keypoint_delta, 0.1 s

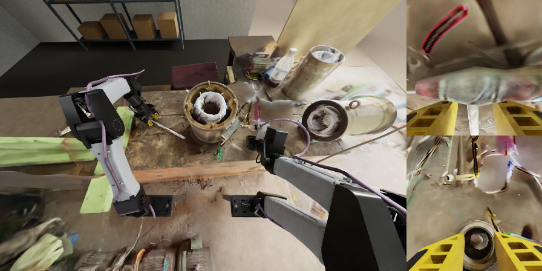R 251 544 246, 5 72 69, 100 0 -7, 30. L -301 557 369, 20 97 -11, 49 0 87, 35. Camera 575, -1 90 44, 100 2 0

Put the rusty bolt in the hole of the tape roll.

R500500500496500500504500500 L500501498503500502498499495
